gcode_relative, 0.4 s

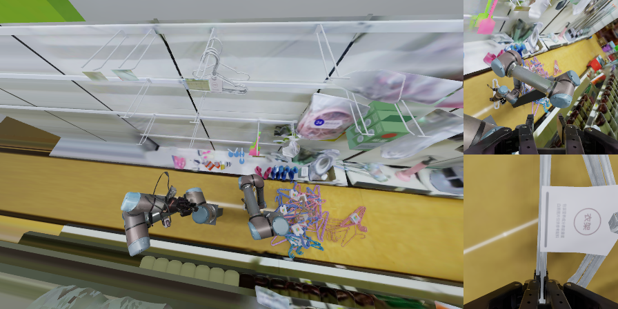R 145 -60 64, -14 5 -99, -42 -91 1, 5. L 53 253 1131, 0 -71 -71, -51 -61 61, 36. Camera 81 2 1898, 37 10 -92, 11 -99 -6

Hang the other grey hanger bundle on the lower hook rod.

T1 G91 G1 X12.2 Y13.4 Z71.3 A-4.9 B-5.0 C4.1 S0.0
T2 G91 G1 X0.0 Y0.0 Z0.0 A0.0 B0.0 C0.0 S36.8
